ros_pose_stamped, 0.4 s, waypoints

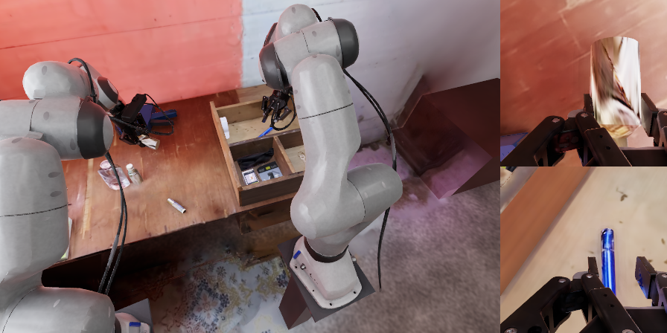R 556 -393 67, -25 55 -79, 91 41 0, 39. L 662 110 57, -15 -29 -95, -82 57 -4, 43. Camera -199 0 857, 57 -23 -79, -38 -92 0
right_pose: {position: {x: 0.5561, y: -0.3934, z: 0.0672}, orientation: {x: -0.514, y: -0.796, z: -0.172, w: 0.271}}
right_gripper: {position: 0.0391}
left_pose: {position: {x: 0.6622, y: 0.1100, z: 0.0566}, orientation: {x: 0.454, y: -0.875, z: 0.096, w: 0.135}}
left_gripper: {position: 0.0429}

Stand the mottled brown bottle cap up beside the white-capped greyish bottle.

right_pose: {position: {x: 0.5568, y: -0.3930, z: 0.0672}, orientation: {x: -0.515, y: -0.795, z: -0.171, w: 0.270}}
right_gripper: {position: 0.0393}
left_pose: {position: {x: 0.5853, y: 0.0553, z: 0.0766}, orientation: {x: 0.505, y: -0.858, z: -0.058, w: -0.079}}
left_gripper: {position: 0.0028}
